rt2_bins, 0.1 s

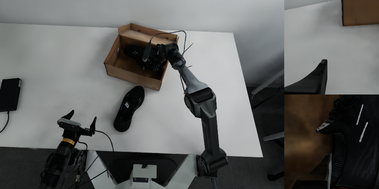R 527 -52 86, 40 21 -89, 90 -26 34, 92. L 170 272 121, 91 -15 -38, -21 -97 -13, 100. Camera -48 8 882, 41 0 -91, 4 -100 2

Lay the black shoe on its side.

0 125 126 139 129 127 128 17 128 128 128 128 128 128 0
